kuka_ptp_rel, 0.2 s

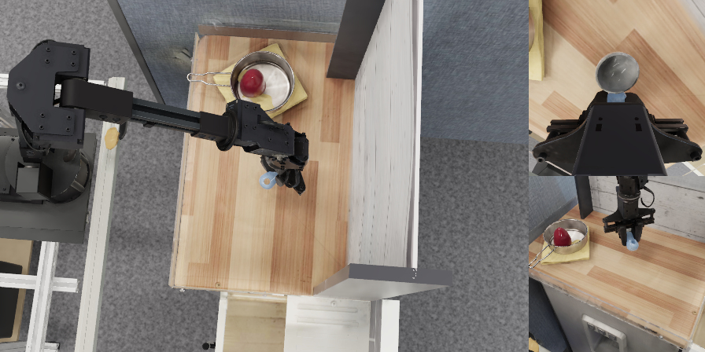R joints 4 18 16 4 55 -43, 327 20 51, 0 0 -100, 70 -71 0, 19. Camera 325 -188 959, -2 22 -98, 100 8 0

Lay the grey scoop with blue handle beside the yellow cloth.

PTP_REL {A1 0.89, A2 -1.65, A3 2.69, A4 -0.05, A5 -1.02, A6 8.96}
GRIP(5.8)
